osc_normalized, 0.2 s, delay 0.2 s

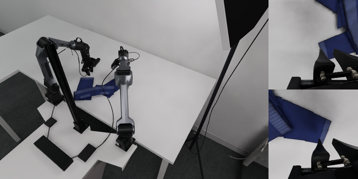R 419 8 54, 15 7 -99, 97 15 16, 40. L 281 233 67, -1 -6 -100, -98 -22 2, 36. Camera -423 -622 1002, 58 37 -73, 55 -83 1

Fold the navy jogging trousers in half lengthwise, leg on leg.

[0.022, 0.034, -0.052, 0.053, 0.038, -0.139, 0.19, -0.030, 0.052, -0.098, 0.031, 0.014, 0.188, 0.27]
